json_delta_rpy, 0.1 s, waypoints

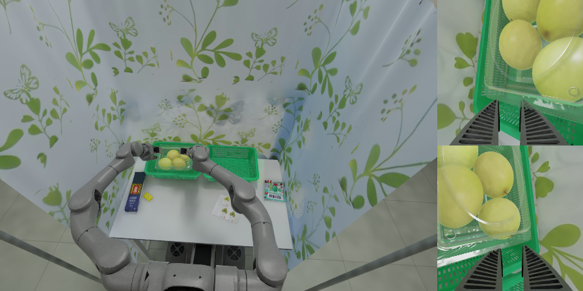R 760 103 141, 60 18 -78, 80 -8 59, 35. L 747 349 130, 56 -10 -82, -83 -13 -55, 36. Camera -103 -61 1245, 65 1 -76, 6 -100 3

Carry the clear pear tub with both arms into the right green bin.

{"right": {"position": {"x": -2.7, "y": 3.0, "z": 25.9}, "rotation": {"roll": 1.9, "pitch": 0.3, "yaw": 1.0}, "grip": 0.30}, "left": {"position": {"x": 2.5, "y": -25.9, "z": 25.9}, "rotation": {"roll": -1.3, "pitch": -0.4, "yaw": -1.6}}}
